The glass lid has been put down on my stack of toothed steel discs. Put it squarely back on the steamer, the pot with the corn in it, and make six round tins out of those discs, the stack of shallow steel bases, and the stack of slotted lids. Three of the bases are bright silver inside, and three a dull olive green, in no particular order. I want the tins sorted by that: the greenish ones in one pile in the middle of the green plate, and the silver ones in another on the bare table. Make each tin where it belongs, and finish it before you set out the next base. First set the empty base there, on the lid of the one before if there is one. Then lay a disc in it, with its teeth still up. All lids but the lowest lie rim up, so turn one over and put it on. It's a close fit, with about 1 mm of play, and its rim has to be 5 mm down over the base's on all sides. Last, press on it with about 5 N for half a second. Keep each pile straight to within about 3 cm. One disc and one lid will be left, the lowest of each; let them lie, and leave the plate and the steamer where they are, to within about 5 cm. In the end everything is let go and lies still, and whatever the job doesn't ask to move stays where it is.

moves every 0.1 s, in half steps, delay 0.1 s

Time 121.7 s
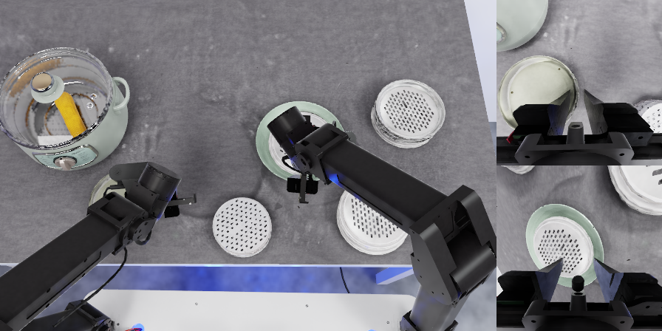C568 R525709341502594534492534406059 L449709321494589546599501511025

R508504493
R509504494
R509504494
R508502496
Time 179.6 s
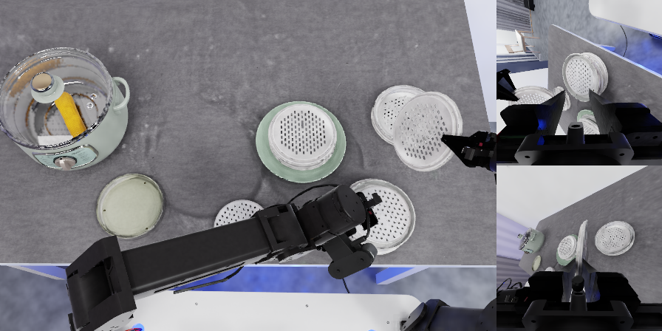C568 R586670335441555559578559522009 L550689304564572526433570473045

hold
R483500463486504519491 L500486500502500501480
R466498428470508540491 L500472500502500501480
R445514392457516565491 L458484506484470498487
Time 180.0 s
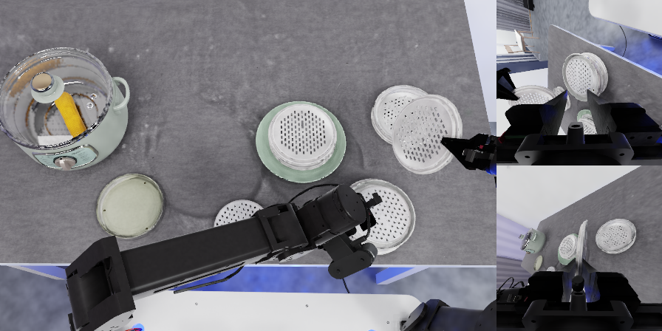C568 R585670331439554558574564518009 L550688304564572526433569473032

R434530377452522579491 L413506510468440496500
R440548383457526578491 L378526517453412493500
R446558395468528571491 L366528520448398489500
R468556439483518543491 L363526520452392484500
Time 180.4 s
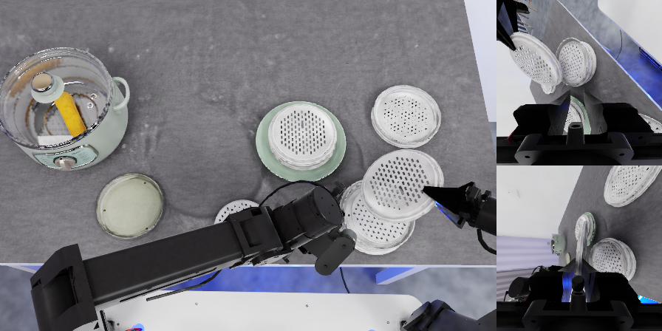C568 R574678309426539555538592487009 L533688305555577533452562438025

R485550476496506519491 L361524519456390482500
R498528499505502504491 L361526519458388479500
R500510500 L360526518462386477500
L360526518468386476500
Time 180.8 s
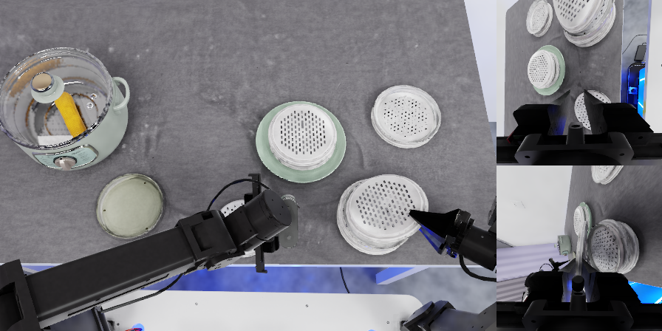C568 R571686304424532557525595481009 L507693308537583542512541410025

L357524519472384477500
L357524519476384475500
L358524517481384476500
L356524516486384475500
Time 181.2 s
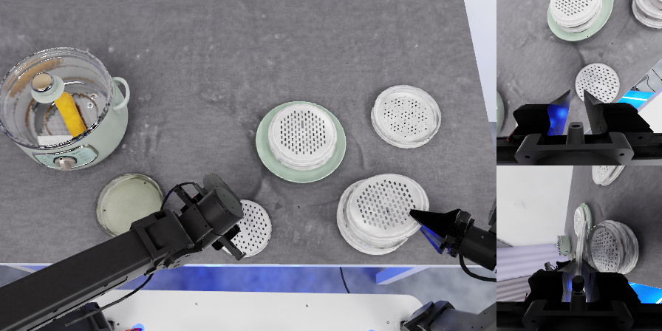C568 R571686304424531557525595481009 L481698311518587546574519435025

L355524517491384476500
L376520516497400480500
L399516512499416484500
L442506507502452494500
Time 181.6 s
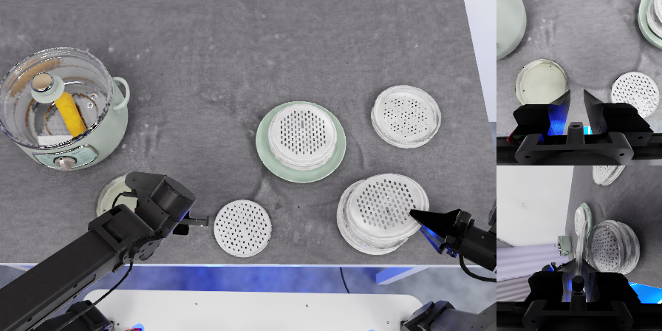C568 R571685304424531557525595481009 L456703313499589545600503496025

L474500505503480500500
L492498504503496502500
L492498504
L493498502
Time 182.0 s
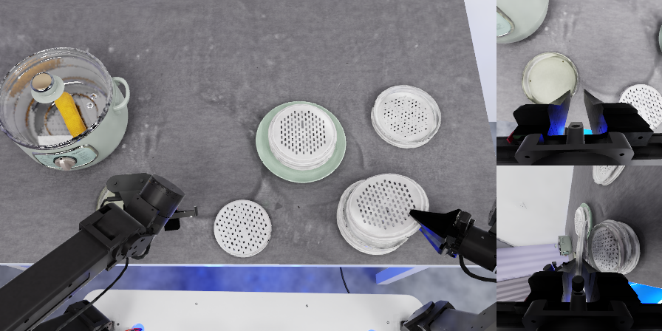C568 R571685304424531557525595481009 L451703313496590544599500510025

L495498504
L495498504
L496498502
hold
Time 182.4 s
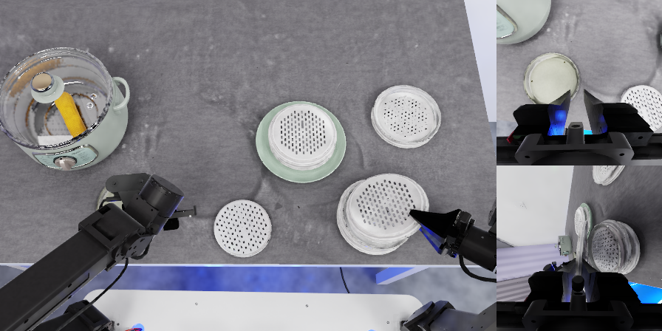C568 R571685304424531557525595481009 L451703314495589545599501511025

hold
hold
hold
R501518498495500494540 L502522521
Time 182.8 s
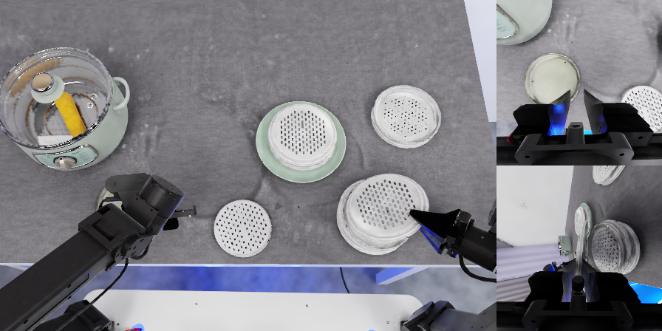C568 R571685304424531557525595481009 L451703314494589545599501511025

R504536495490500487540 L501544543
R504534498484500478540 L502554544
R501522498479498475523 L505550536
R502516501476500472509 L507540520
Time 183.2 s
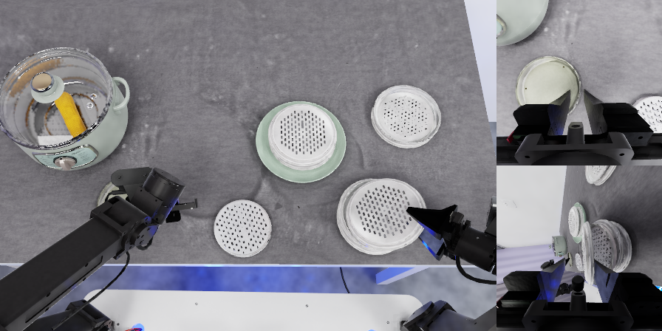C568 R571689304427540556532592477053 L450711320492589545599502512025

R502520501473502470500 L506534509
R505526504472502467500 L505518504
R509528504473504465500 L504506501
R517528500472504464500 L502504497
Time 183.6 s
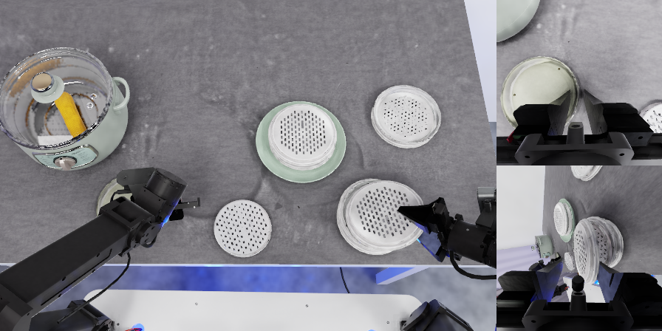C568 R569692303435559547547581465058 L450716322493589546599501512025

R524526495471504461500 L502504497
R524526495471504459500 L502504497
R522524497471504456500 L502504497
R525524496472504457500 L502504497
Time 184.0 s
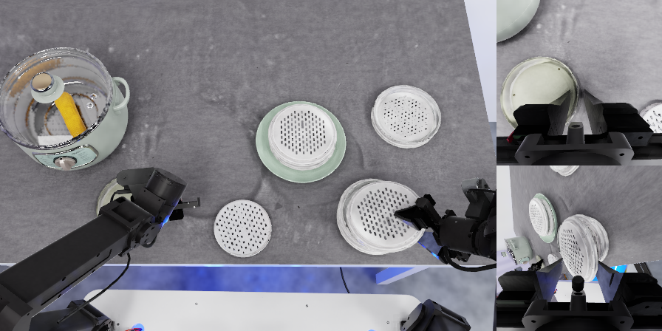C568 R571696302449579534563561452058 L450716322493588546599501512025

R531526495475506457500
R532522491481506466500
R531516488487506473500
R524508495494504485500
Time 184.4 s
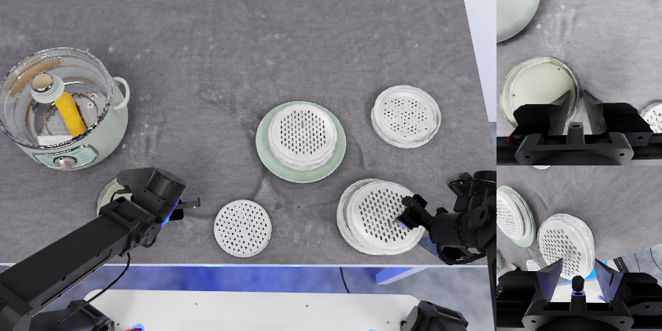C568 R574700299467592521574539445058 L450716322493588546599502511025

R516504502497502490500
R512502504500502493500
R512500507503502492500
R511500506502502494500
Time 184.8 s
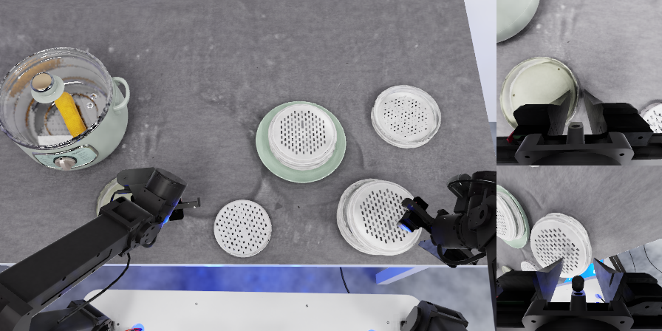C568 R575700298469593519574536444058 L450716322493588546599502511025

R511502506500502493500
R509500504502502494500
R506500505
R502498504
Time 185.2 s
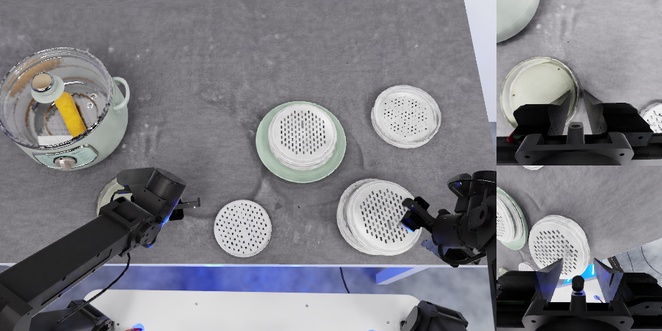C568 R576701299472594520575534444058 L450716322493588546599502511025

hold
hold
hold
R491502508
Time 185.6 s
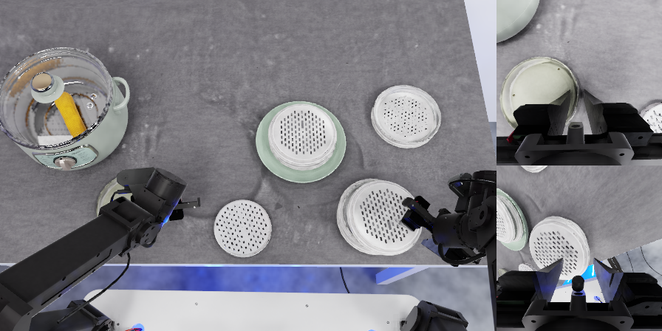C568 R576701299473594520575534444058 L450716322493588546599502511025

R481504516
R476502519
R476500519
R483500517
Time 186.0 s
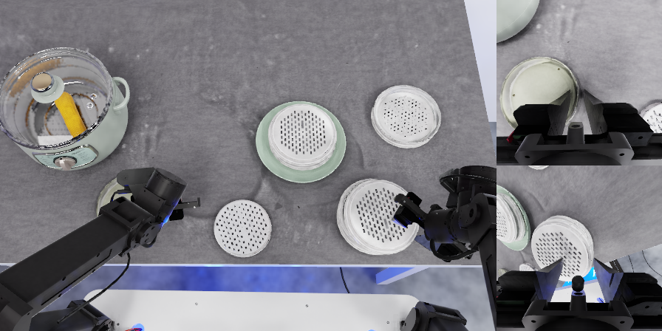C568 R573701301473594520576534444058 L450716322493588546599501511025

R488500513
R503494500
R518488489
R519470484
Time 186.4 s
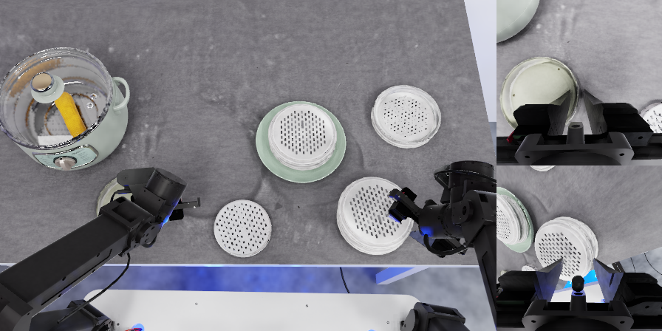C568 R572700303473594521575534443058 L450716322493588546599501511025

R508456486
R468460516
R434474538
R414504559
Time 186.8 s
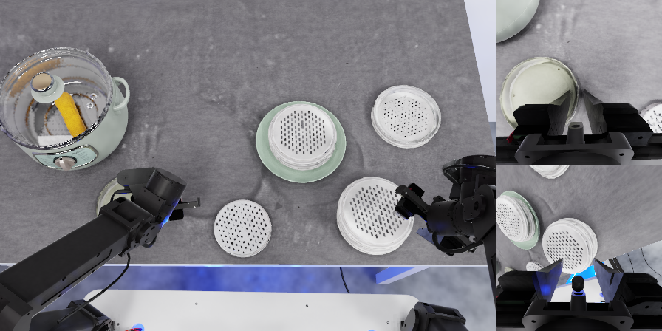C568 R570693304473594520576534445058 L450716322493588546599501511025

R413526570499506502500
R447524548500508500500
R482508524503508500500
R504498505
